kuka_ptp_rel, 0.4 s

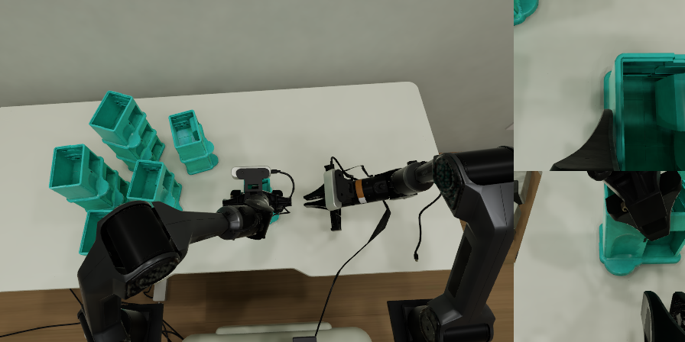R joints 6 126 -45 -92 -59 14, 278 -96 81, 0 86 -51, 100 0 0, 12. L joints -55 119 -59 63 32 -112, 297 33 68, 51 1 -86, 1 -100 0, 71. Camera 25 8 852, 40 3 -91, -1 -100 -4

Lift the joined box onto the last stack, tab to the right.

R: GRIP(11.9)
L: PTP_REL {A1 -0.14, A2 0.04, A3 0.02, A4 0.63, A5 0.14, A6 -0.42}
L: GRIP(66.3)
